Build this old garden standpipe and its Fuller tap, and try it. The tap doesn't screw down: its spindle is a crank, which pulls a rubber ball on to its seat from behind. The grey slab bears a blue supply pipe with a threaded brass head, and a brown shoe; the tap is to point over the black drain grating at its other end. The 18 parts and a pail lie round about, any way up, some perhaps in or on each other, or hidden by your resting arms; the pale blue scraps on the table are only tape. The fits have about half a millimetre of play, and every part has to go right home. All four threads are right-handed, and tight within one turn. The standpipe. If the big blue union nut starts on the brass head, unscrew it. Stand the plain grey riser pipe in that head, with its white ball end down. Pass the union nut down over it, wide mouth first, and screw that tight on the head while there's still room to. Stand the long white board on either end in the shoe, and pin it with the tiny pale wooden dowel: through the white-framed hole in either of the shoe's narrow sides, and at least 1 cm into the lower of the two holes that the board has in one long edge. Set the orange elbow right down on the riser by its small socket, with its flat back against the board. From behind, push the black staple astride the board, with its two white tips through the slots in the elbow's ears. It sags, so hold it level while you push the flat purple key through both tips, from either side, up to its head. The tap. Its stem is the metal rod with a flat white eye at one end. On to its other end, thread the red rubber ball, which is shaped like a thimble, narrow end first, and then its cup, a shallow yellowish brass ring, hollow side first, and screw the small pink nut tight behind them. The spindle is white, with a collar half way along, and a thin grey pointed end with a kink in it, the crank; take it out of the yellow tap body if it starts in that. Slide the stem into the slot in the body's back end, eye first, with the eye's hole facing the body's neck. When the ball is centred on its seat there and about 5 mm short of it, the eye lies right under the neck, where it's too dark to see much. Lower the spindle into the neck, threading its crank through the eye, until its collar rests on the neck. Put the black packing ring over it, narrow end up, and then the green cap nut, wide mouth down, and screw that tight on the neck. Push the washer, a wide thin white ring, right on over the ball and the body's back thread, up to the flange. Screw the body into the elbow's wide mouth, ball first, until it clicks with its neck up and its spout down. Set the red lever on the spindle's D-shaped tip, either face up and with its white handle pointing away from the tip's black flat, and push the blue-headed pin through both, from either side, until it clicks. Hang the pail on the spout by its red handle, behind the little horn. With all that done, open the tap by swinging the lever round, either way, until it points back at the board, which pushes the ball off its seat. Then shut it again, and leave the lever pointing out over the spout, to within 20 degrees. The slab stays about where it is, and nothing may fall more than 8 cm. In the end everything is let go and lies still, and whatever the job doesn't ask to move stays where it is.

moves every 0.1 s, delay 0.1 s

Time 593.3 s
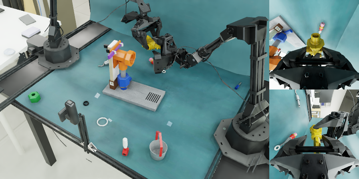C543 R523663500437515576492401512063 L523663498528592472571499570060

R498493500 L500497500
R498493499 L500497500
R500494500 L500497500
R502495501 L500498500
R502495501
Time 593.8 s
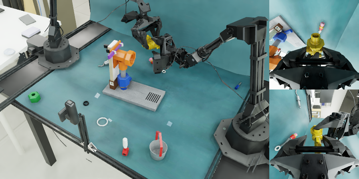C543 R523663500437515576492401512063 L523662498528592472571499570060

R502496501
R502497501
R502497501
R502497501
R502497501
R502497501
R502497501
R502497501
R502498500
R502499500
R501499500
R501498500
hold
R501498500
R501498500
R501498500
R501498500
